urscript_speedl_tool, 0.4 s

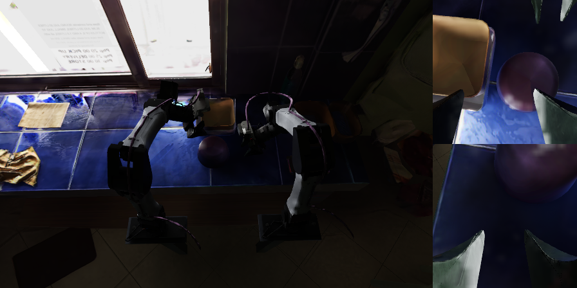R 104 903 469, -79 58 -20, -23 2 97, 47. L -63 806 537, 81 55 18, 17 7 -98, 84. Camera 983, -1 88 48, 100 1 0

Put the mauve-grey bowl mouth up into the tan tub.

speedl(in_tool([0.015, 0.043, 0.019, 0.02, -0.19, -0.02]), a=5) # right
rq_move(115) # right
speedl(in_tool([-0.124, 0.046, -0.001, 0.08, 0.37, -0.09]), a=5) # left
rq_move(8) # left
